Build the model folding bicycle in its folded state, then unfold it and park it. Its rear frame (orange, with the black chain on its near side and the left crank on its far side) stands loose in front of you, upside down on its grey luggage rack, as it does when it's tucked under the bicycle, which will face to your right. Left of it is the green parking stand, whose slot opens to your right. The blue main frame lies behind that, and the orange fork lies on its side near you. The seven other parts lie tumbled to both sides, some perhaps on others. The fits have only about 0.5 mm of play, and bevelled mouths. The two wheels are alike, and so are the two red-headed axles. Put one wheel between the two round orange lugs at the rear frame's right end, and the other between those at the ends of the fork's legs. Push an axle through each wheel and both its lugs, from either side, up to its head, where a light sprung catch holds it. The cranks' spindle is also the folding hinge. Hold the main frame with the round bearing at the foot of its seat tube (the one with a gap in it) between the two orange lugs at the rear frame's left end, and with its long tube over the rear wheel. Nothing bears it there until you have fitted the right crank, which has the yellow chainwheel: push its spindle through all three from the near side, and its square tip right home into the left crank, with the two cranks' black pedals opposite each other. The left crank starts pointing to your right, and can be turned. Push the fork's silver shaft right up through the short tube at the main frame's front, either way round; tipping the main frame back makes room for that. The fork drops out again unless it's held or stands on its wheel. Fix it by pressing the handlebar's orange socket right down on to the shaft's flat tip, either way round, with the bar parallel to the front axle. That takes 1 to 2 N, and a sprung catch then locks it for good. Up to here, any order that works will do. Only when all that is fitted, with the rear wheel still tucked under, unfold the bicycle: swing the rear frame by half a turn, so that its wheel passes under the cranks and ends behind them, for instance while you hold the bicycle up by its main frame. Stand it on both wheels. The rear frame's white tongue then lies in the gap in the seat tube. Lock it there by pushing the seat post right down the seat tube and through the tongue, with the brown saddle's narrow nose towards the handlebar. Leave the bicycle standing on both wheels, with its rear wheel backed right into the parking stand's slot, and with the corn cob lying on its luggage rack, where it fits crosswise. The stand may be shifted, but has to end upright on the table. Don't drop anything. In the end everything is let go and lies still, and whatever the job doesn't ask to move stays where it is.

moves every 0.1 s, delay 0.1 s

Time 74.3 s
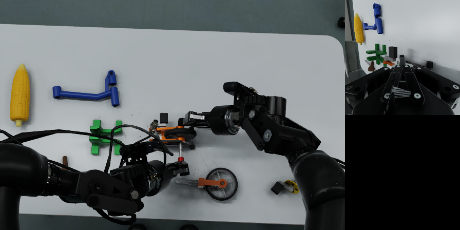C573 R505748320425564516435424498000e568667265 L504748289546581535587450502014e430653271

L500499508
L499500514
L499499516e494506499
L500499515e493507499
L498500513
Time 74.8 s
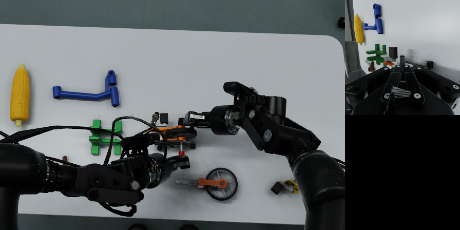C573 R505748320425564516435424498000e568667265 L505748294547582534587450502014e430654271

L498500508
L499500507
L499500508
L499500508
L500500508
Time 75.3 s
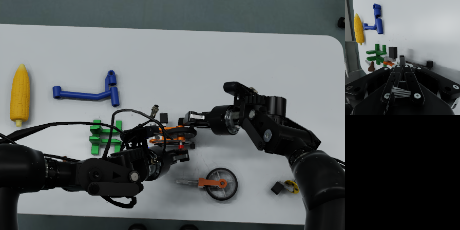C573 R505748320425564516435424498000e568667265 L504748298546582535587450502014e429654270

L500500508
L500500507
L500500504e496506499
L500500502e495506499
hold
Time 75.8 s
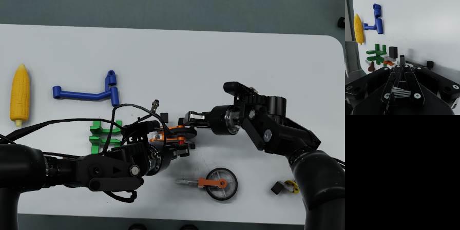C573 R505748320425564516435424498000e568667265 L505748300547582534586450502014e429655270

L498500501
L499500501
L499500502
hold
hold
